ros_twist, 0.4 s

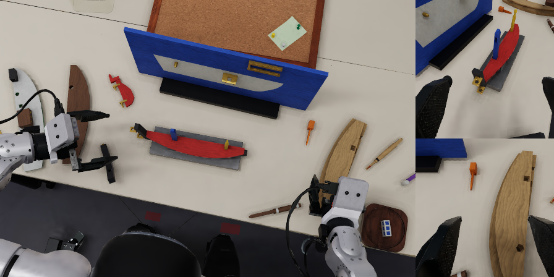R 272 -265 81, 82 8 -57, 4 -100 -8, 63. L 265 177 130, 42 -83 -37, -89 -45 0, 81. Camera 82 -54 940, 26 5 -96, 20 -98 0

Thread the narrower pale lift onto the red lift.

right_twist: {linear: {x: -0.006, y: -0.026, z: -0.039}, angular: {x: -0.10, y: 0.25, z: -0.41}}
right_gripper: {position: 0.063}
left_twist: {linear: {x: -0.040, y: 0.067, z: 0.045}, angular: {x: -0.22, y: -0.12, z: 0.31}}
left_gripper: {position: 0.082}
